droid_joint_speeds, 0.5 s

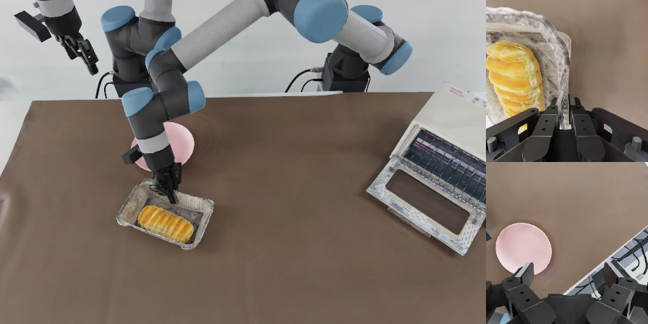R joints -205 -116 117 -90 -90 18, 329 -419 309, -1 0 -100, -68 -74 0, 85. L joints -244 -35 58 -114 -59 46, 590 -202 62, 47 21 -86, -85 39 -37, 7. Camera 1055 -31 905, -57 2 -82, 3 100 1

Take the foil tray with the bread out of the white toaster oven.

[0.00, 0.00, 0.00, 0.00, 0.00, 0.00, 0.00, 0.00, 0.01, 0.00, 0.00, 0.00, 0.00, 0.92]
